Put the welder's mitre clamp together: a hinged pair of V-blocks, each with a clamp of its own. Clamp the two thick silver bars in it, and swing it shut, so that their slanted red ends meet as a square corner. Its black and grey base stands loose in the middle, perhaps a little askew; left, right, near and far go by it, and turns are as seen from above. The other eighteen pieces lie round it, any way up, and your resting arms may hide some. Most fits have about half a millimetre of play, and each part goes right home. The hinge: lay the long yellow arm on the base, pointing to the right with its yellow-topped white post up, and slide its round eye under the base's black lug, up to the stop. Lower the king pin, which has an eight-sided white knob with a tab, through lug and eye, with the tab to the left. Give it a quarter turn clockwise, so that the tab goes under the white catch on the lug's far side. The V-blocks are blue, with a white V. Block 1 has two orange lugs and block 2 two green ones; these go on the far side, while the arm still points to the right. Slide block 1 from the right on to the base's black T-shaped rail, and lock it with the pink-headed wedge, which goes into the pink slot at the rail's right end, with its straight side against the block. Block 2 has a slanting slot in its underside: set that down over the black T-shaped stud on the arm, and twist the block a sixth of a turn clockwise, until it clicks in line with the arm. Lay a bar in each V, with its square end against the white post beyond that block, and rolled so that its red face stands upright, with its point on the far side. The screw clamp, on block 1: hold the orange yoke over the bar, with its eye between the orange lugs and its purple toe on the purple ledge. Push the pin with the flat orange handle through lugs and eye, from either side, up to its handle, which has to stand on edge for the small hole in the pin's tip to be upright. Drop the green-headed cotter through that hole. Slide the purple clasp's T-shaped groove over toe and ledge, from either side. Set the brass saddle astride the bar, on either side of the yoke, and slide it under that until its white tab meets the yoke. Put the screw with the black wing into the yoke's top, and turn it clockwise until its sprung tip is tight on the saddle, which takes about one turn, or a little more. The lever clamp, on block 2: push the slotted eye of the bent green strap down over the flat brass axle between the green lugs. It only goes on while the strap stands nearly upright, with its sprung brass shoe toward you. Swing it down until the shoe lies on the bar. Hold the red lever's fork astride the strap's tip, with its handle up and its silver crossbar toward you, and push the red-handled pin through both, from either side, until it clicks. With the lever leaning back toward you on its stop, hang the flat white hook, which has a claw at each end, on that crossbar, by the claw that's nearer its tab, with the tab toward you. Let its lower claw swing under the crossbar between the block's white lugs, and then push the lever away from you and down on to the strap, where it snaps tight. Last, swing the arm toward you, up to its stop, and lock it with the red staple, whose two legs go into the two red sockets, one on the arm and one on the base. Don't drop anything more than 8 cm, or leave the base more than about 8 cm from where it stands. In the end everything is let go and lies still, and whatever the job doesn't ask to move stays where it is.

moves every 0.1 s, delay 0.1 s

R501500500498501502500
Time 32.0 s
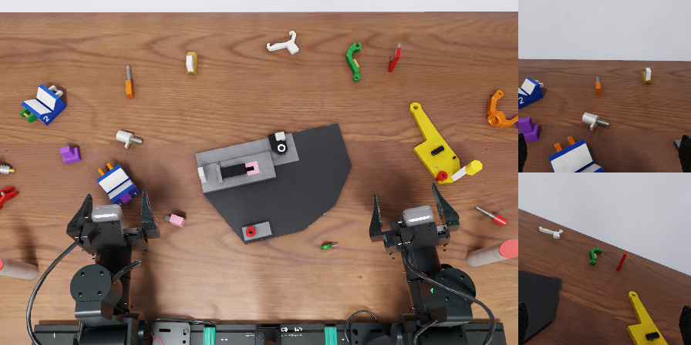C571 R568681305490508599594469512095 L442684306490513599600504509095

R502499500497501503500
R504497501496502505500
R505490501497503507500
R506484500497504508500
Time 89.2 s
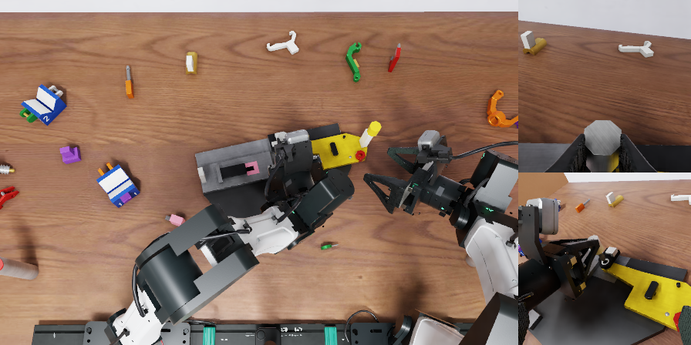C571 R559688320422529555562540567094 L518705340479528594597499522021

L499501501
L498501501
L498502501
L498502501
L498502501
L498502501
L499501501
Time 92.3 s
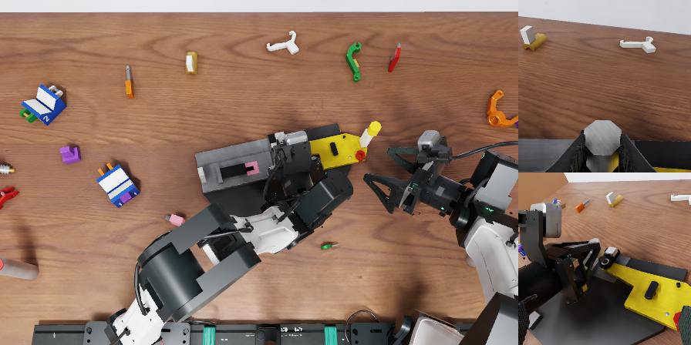C571 R559688320422529555562540567094 L517707340478529593597499523021

L501498501
L501498501
L501498501
L501498501
L501498501
L501498501
L501498501
L500500501
L500502502500500501490
L500503501
L500502501
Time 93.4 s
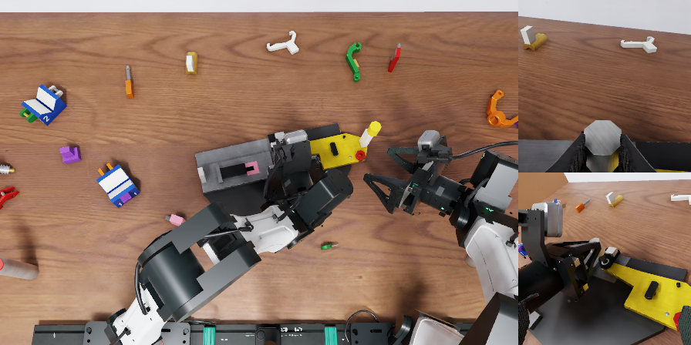C571 R559688320422529555562540567094 L517707341478529593597500523021

L500501500
L500502500
hold
hold
hold
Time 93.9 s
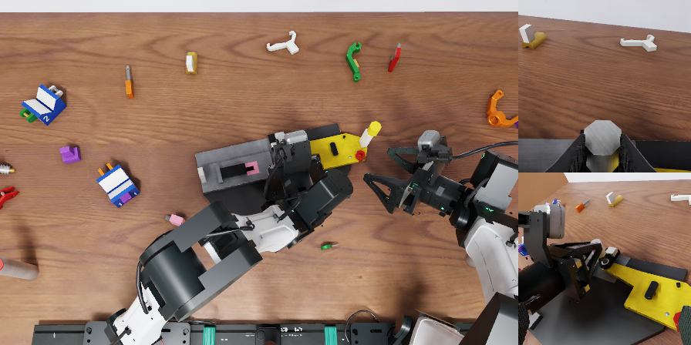C571 R559688320422529555562540567094 L517708341478530593597500523021

hold
hold
hold
L499503500
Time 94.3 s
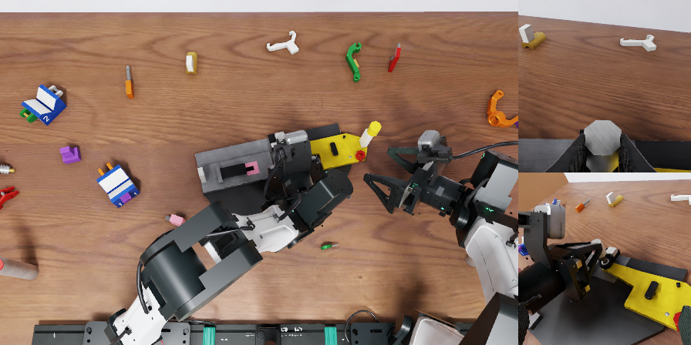C571 R559688320422529555562540567094 L517708341478529593597500523021

L499506499499500501490
L499509498
L500512498498501501490
L500512498
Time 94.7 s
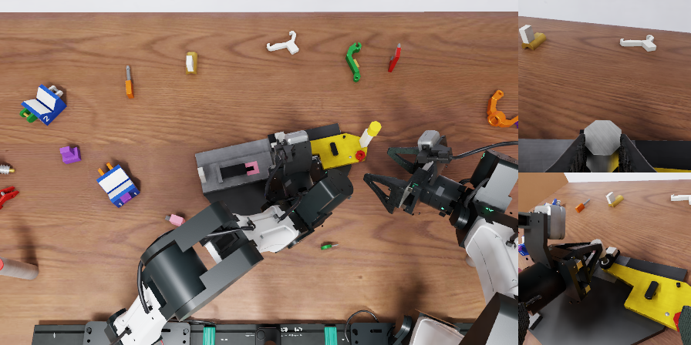C571 R559688320422529555562540567094 L517708341478529593597500523021

L500512498498502501490
L500509497498502501490
L500512496497502502490
L500513496496503501490
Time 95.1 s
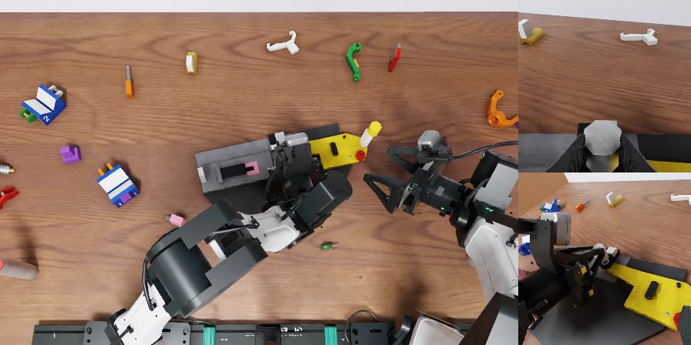C571 R559688320422529555562540567094 L517711341478530593597502522021

L500511496497503501490
L500512496497502501490
L500514495497502501490
L500515495498502501490
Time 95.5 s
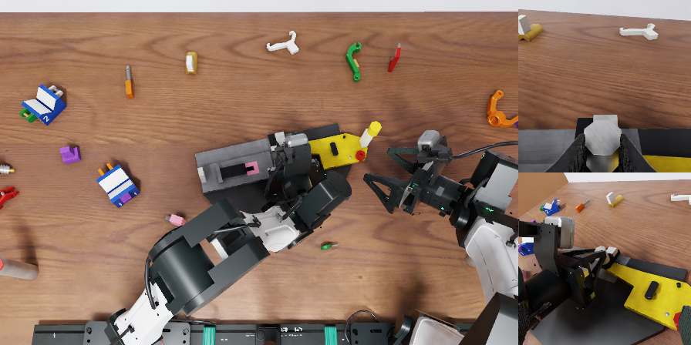C571 R559688320422529555562540567094 L517713341479531593598502522021

L500516495498502501490
L500519495497502501490
L499521496496503501490
L500520496496503501490
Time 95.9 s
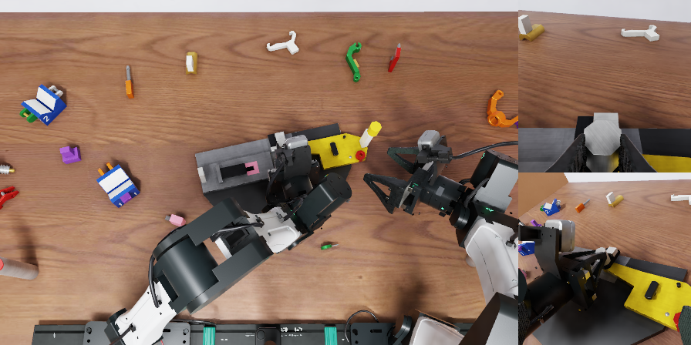C571 R559688320422529555562540567094 L517713341477529593597501523021

L499519496495503501490
L499519496495504501490
L499519496495504501490
L499519496494504502490
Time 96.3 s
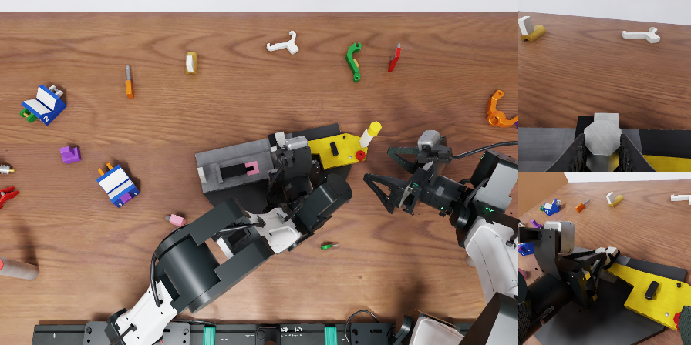C571 R559688320422529555562540567094 L517713341477528593597501524021

L499519496494504502490
L499519496494504502490
L500519496494504502490
L499513497496502501490
L499506499498501501490
L499506499498501501533
L500507499498502501533
L500507499498502501524
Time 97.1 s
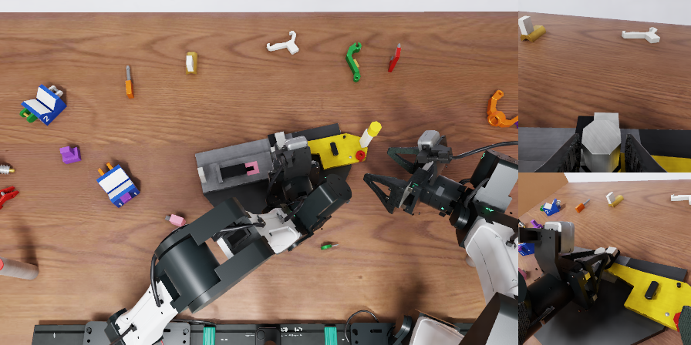C571 R559688320422529555562540567094 L517714341477528593597501523052

L500505499
L499504498
L499504498
R498499505498499498500 L501500492499500500500
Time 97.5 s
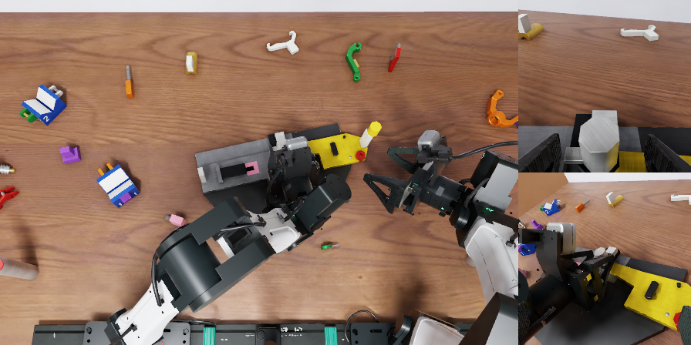C571 R559688320422529555562540567094 L518714341478528593597501523053

R495499509497499496500 L502496485
R494496517496499492500 L502491475500502499500
R492491523498498489500 L504483469501505497500
R490492527497497487500 L500477465501512496506
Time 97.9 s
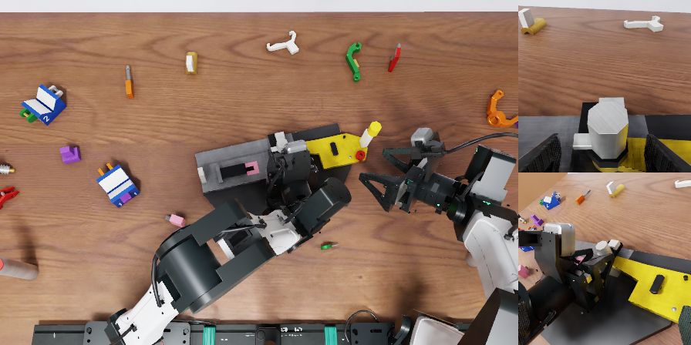C571 R556689322422536550562544565094 L517716336479531593598505521053

R488494529496497485500 L496473468500517495506
R483497531496495481500 L492475468499522498528
R480499532496494478500 L493480466498526501525
R477502531497493476500 L495487466499526504523
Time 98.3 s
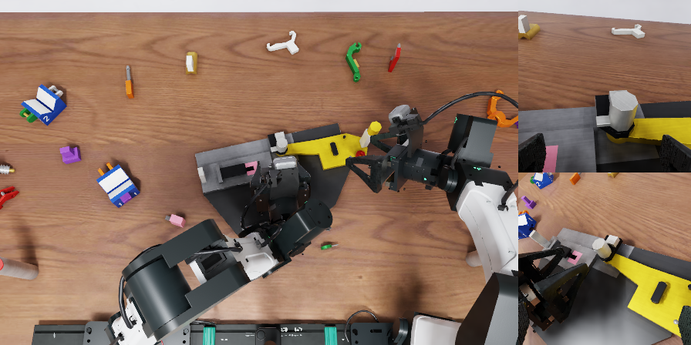C571 R549689329424552539563543565094 L513708327496529596600496505082

R476506530497493474500 L497493467501526505512
R475509527498493474482 L499499470501523505506
R475511525500492473482 L499503472501520506500
R475512522501491473476 L501501476501517505500
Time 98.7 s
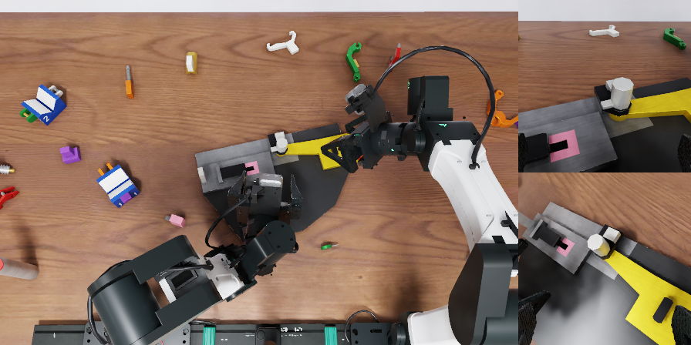C571 R538693335435572525564534569077 L509707320515527595599498485094

R475513520502491473485 L501500479502514503500
R475514517503490474478 L503498484501511502500
R478514514503491475485 L505498488500508502500
R486509513504493481493 L505498491500506501500
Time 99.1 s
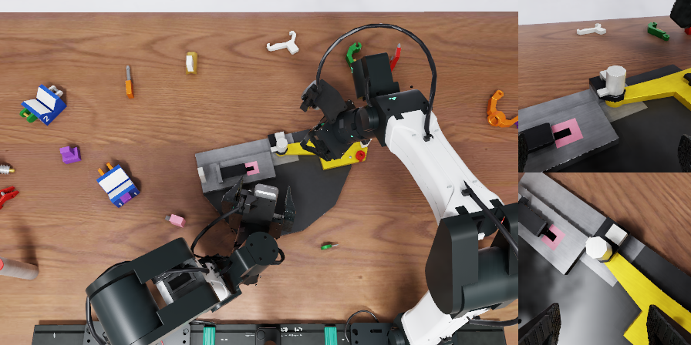C571 R528699337453587515562521576048 L509708317522526594597501477094

R490506512505494484500 L505497492500505500500
R491503511505494486500 L504497492500504500500
R489503509505494487500 L503497492500504500500
R491501508505495491500 L503497492500503500500
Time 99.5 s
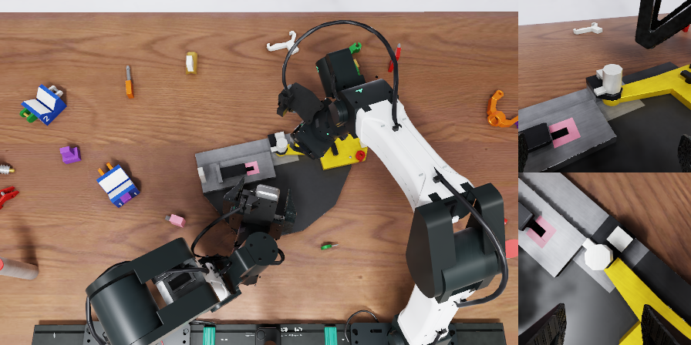C571 R524703338465593513559511580048 L509707317523526594597502476094

R494500508504496492500 L503497492500503499500
R495498508504497493500 L503497492500503499500
R493498508504496493500 L503497492500503499500
R492498506504496494500 L503497492500503499500
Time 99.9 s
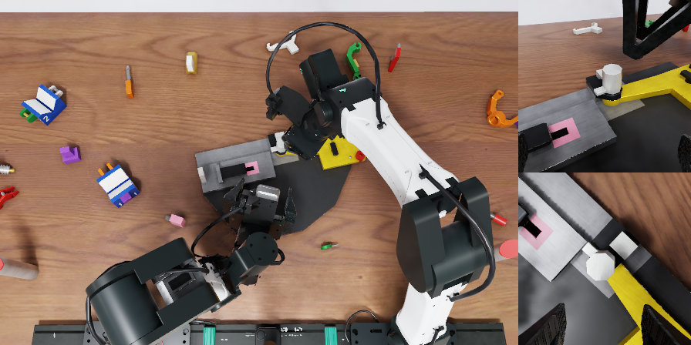C571 R522705338471595513557507582048 L509707317523526594597502476094

R492499506503496494500 L503497492500503499500
R493499506503496493500 L502496494
R493498507504496494500 L502496497
R495496507504497496500 L501498498
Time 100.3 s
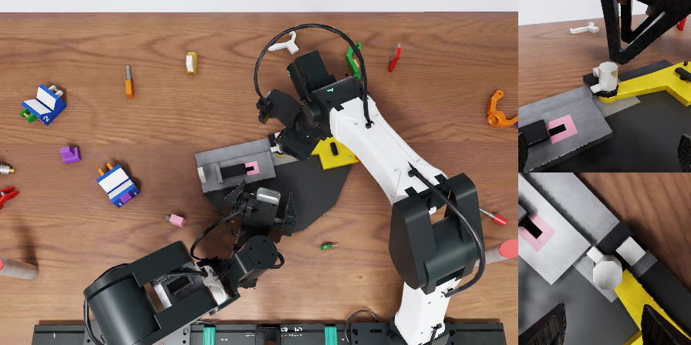C571 R520706338475596512555504583048 L509707315525526593597502474094

R497495507504498498500 L501499498
R498494507503498498500 L501499498
R498494507503498499500 L501499498
R498494507503498499500 L501499499
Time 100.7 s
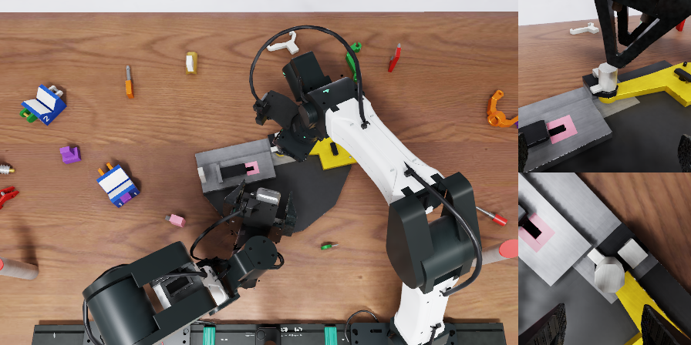C571 R520706338476596512554503584048 L509707315525526593597502474094

R498494507503498499500 L501499499
R498494507503499499500 L501499499
R498494507503499499500 L501498499
R498494507503499499500 L501498499
R498494507503499499500 L501499499
R498494507503499499500
R498496505
R498498502
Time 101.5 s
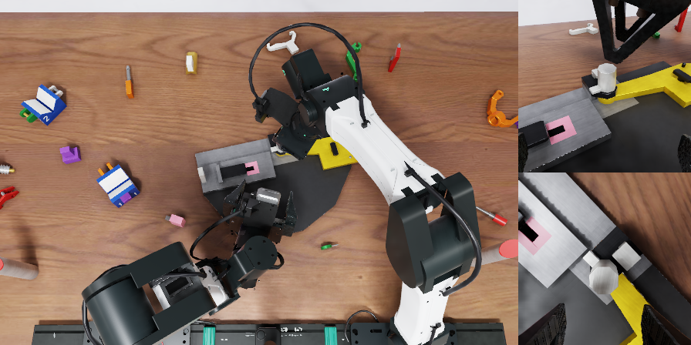C571 R520705339477596514554501584048 L509707315525526593596502474094

hold
hold
hold
hold
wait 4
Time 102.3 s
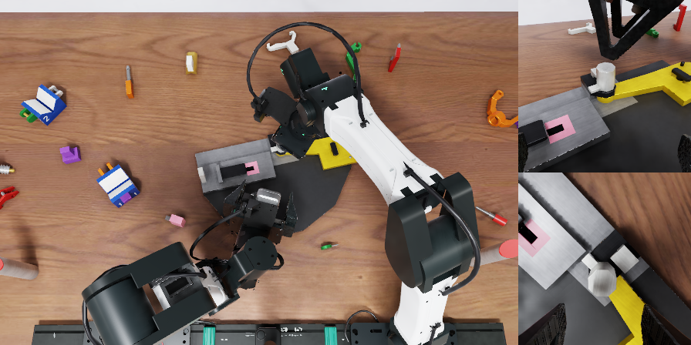C571 R519705339477596514554500584048 L510707315525526593596501473094

R499505501500499500500
R498510501499498500500
R496515501
R495516502499498500500
R495515501
R496514501
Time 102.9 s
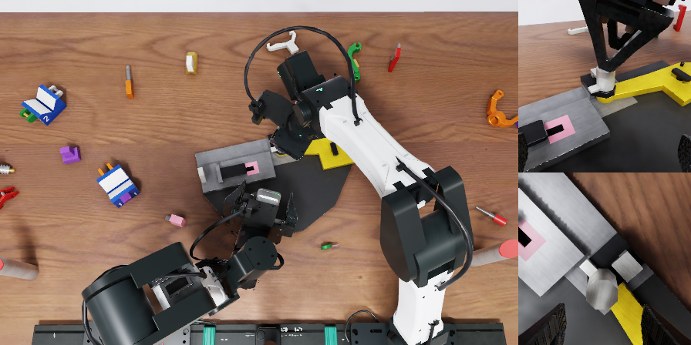C571 R518710340478597513552501585048 L510707315526526593596501473094

R497510500
R499510499
R499511498
R499512498
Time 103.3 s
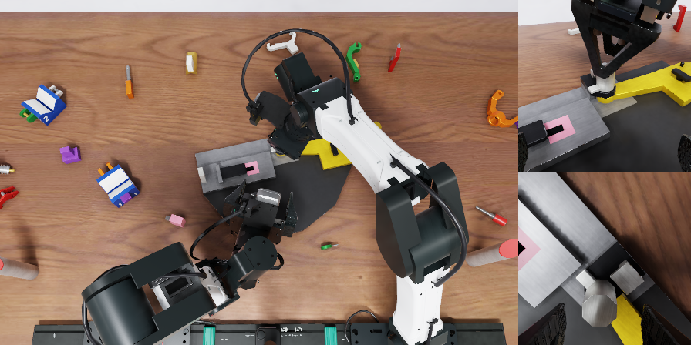C571 R517711341477596514552500586048 L510707315526526593596501473094

R499514496
R500515495
R501513495
R502512494
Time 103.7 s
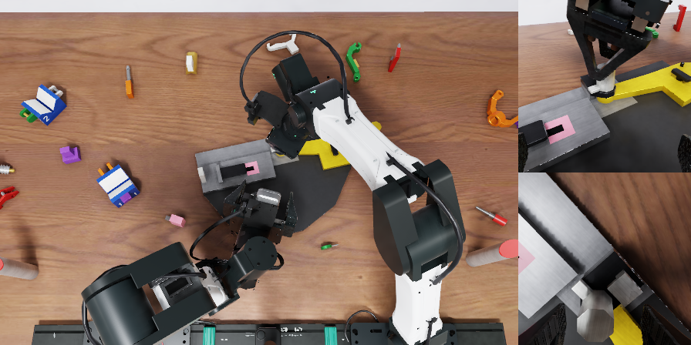C571 R516713342477596514551499586048 L510707315526526593596501473094

R503510493
R503510493
R503509493
R503509493
R503510493
R503509493
R503509493
R503509493
R503509493
R503509493
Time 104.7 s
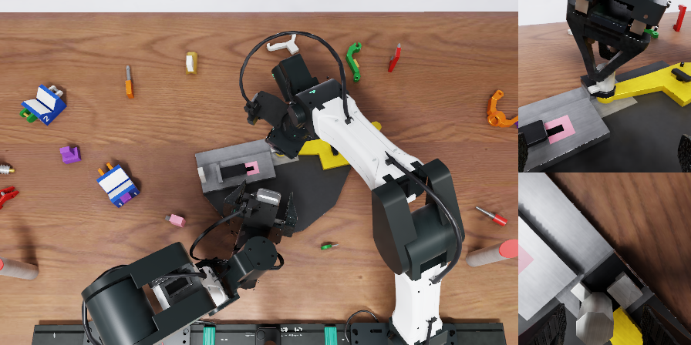C571 R516713342477596514551500586048 L510707315526526593596501473094

R502508494
R501505496
R500502498
R500501498
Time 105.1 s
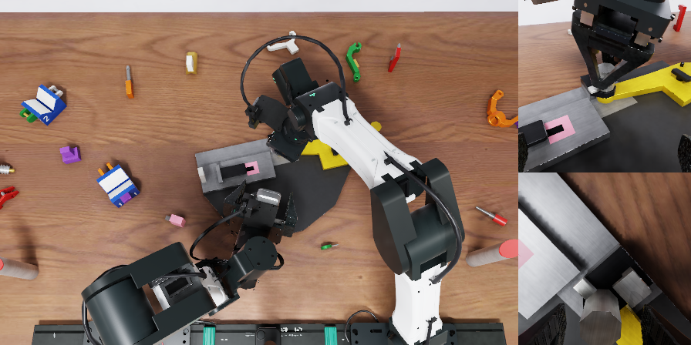C571 R517715341478597513551500586048 L510707315526526593596501473094

hold
hold
hold
hold
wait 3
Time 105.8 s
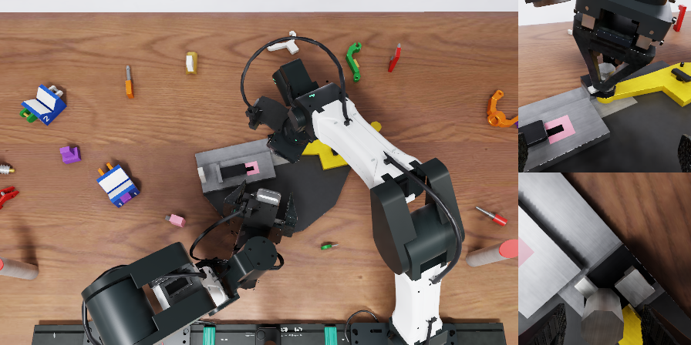C571 R517715341478597512551501586048 L510707315526526593596501473094

hold
R499499500500500500460
R499499500500500500460
R499499500501500500474
R500499501500500500479
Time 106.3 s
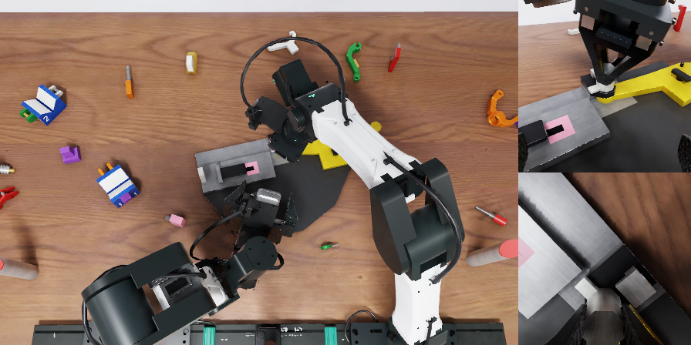C571 R517716340478597512551501586022 L510707315526526593596501473094

R500499500500500500479
R500499501500500500479
R500499501500505500490
R500499501500509501490
R500499501500513500490
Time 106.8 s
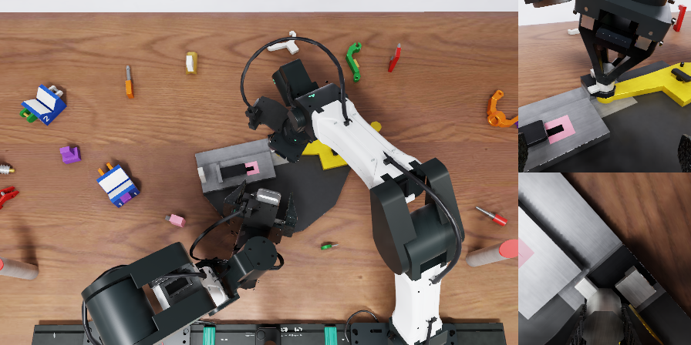C571 R517715340478597512553501585022 L510707315526526593596501473094

R500499500500515500490
R500499500501516500490
R500499501501517500490
R500499500500517500490
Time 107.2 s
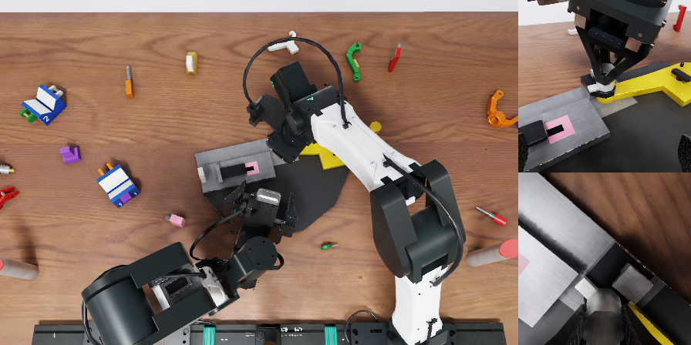C571 R517716340480597516564501576022 L510707315526526593596501473094

R500499501500517500490
R500499501500517500490
R500499501500517500490
R500499501501517500490
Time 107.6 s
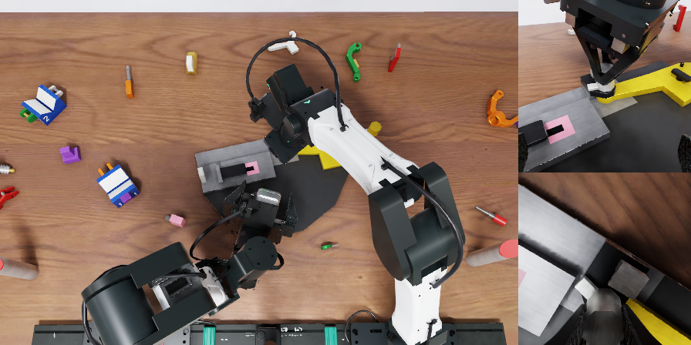C571 R517715340483597518575501566022 L510707315526526593596501473094

R500499501501517501490
R500499501501518501490
R500499501500518501490
R500499501500517500490
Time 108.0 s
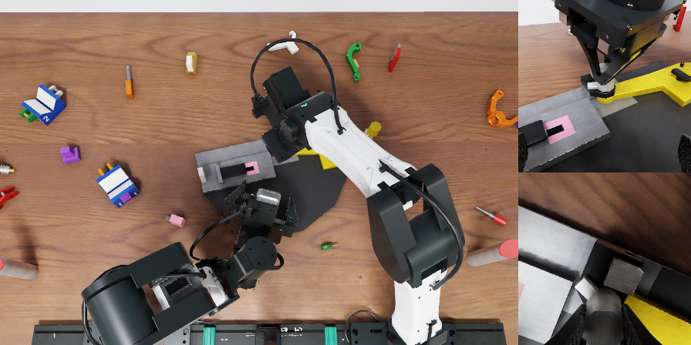C571 R517715340486597520585501553022 L510707315526526593596501473094

R500499501501517500490
R500499501501517500490
R501499501500517500490
R501499501500517501490
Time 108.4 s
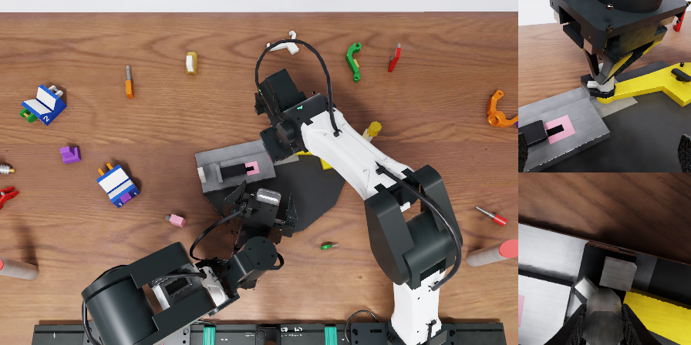C571 R517715340490597522592500539022 L510707315526526593596501473094

R500499502500517501490
R500499501500517500490
R500499501500517500490
R499499502500517500490
